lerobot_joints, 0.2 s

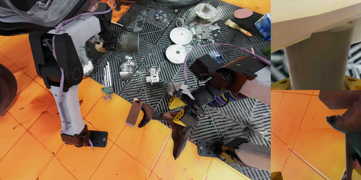R joints 32 89 61 -68 -56 -47, 130 -67 148, -50 66 -56, 76 2 -65, 66. L joints -7 135 110 -46 1 -90, 530 239 30, 33 -7 -94, 94 -11 34, 40. Camera 78 61 563, 31 6 -95, 7 -100 -3
{"right_j1.pos": 32.3, "right_j2.pos": 88.9, "right_j3.pos": 60.5, "right_j4.pos": -68.3, "right_j5.pos": -55.7, "right_j6.pos": -46.9, "right_grip.pos": 69, "left_j1.pos": -7.2, "left_j2.pos": 134.8, "left_j3.pos": 110.4, "left_j4.pos": -46.0, "left_j5.pos": 1.5, "left_j6.pos": -90.4, "left_grip.pos": 43}

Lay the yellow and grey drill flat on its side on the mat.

{"right_j1.pos": 32.3, "right_j2.pos": 88.9, "right_j3.pos": 60.5, "right_j4.pos": -68.3, "right_j5.pos": -55.7, "right_j6.pos": -46.9, "right_grip.pos": 70, "left_j1.pos": -7.2, "left_j2.pos": 135.1, "left_j3.pos": 111.0, "left_j4.pos": -46.4, "left_j5.pos": 1.4, "left_j6.pos": -90.4, "left_grip.pos": 82}
